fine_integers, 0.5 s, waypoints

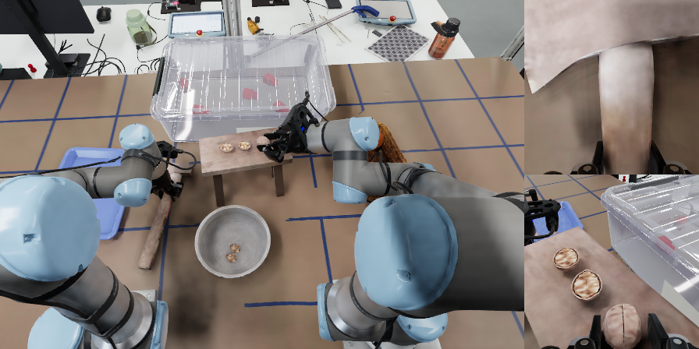R 468 -78 209, 41 72 -56, 87 -49 -1, 43. L 409 240 22, 1 0 -100, -22 -98 0, 39. Camera -82 -43 935, 52 -3 -85, -6 -100 -1
46845,-7793,20875,-20935,-12113,-11066,4334,40907,24023,2184,-31206,3458,-109,3886

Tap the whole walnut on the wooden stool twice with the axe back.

46474,-8015,20894,-19050,-11066,-13096,4287,40819,24024,2184,-31213,3452,-4,0
